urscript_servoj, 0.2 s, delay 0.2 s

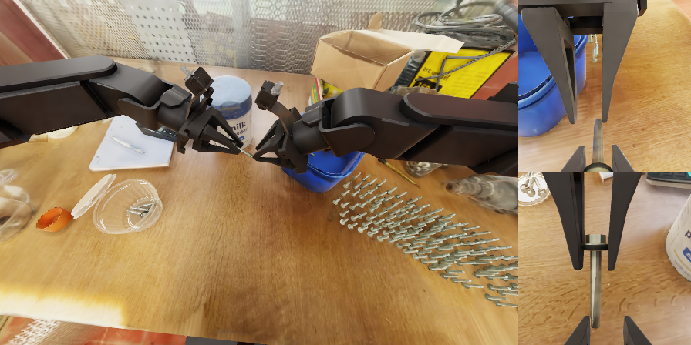R joints -71 35 85 -127 -74 -12 45, 423 33 150, 13 75 -65, 98 -19 -1, 20. L joints 74 -54 -86 108 72 -48 -19, 425 82 163, -18 -87 -45, -98 20 0, 15. Torso joints 124. Base. Camera 218 26 410, 52 2 -85, 6 -100 1
servoj([-1.2453, 0.6137, 1.4909, -2.2196, -1.2916, -0.2018, 0.7831]) # right
rq_move(204) # right
servoj([1.2845, -0.9485, -1.4944, 1.8845, 1.2635, -0.8320, -0.3303]) # left
rq_move(216) # left
set_torso([0.124])
set_base([0.000, 0.000, 0.0000])

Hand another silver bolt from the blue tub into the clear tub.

servoj([-1.2955, 0.7376, 1.4826, -2.2213, -1.3316, -0.2097, 0.8588]) # right
servoj([1.2938, -1.0762, -1.4902, 1.8894, 1.2540, -0.9200, -0.3202]) # left
rq_move(255) # left
set_base([0.000, 0.000, -0.0015])
